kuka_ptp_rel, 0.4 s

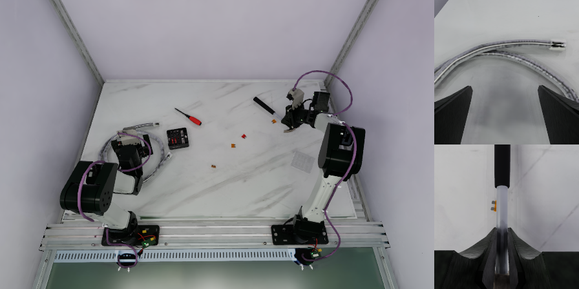R joints -12 115 74 -9 -40 -32, 482 -308 50, 61 53 -58, 61 -79 -7, 14. L joints -4 90 13 64 -19 -1, 356 335 63, 94 26 -21, 25 -97 -6, 84. Camera -169 5 945, 50 -1 -86, -1 -100 1

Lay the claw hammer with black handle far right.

R: PTP_REL {A1 -5.27, A2 -0.96, A3 -2.90, A4 3.28, A5 0.21, A6 0.77}
R: GRIP(0.0)
